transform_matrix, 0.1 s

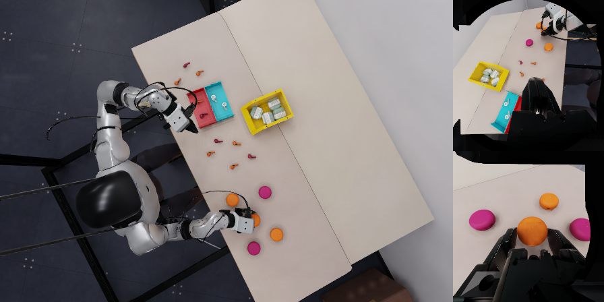R 312 -257 35, 70 -39 -59, -50 -87 -1, 49. L 256 106 210, 37 -71 -60, -93 -31 -21, 0. Camera 290 -60 1077, 3 8 -100, 92 -40 0
right matrix: 0.509 -0.500 0.700 0.312 -0.308 -0.866 -0.395 -0.257 0.804 -0.015 -0.595 0.035; gripper: 0.049
left matrix: 0.041 -0.927 0.373 0.256 -0.632 -0.314 -0.709 0.106 0.774 -0.207 -0.598 0.210; gripper: 0.000

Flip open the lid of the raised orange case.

right matrix: 0.488 -0.347 0.801 0.306 -0.258 -0.934 -0.248 -0.251 0.834 -0.085 -0.546 0.062; gripper: 0.006
left matrix: 0.055 -0.945 0.322 0.254 -0.684 -0.271 -0.677 0.094 0.727 -0.183 -0.661 0.206
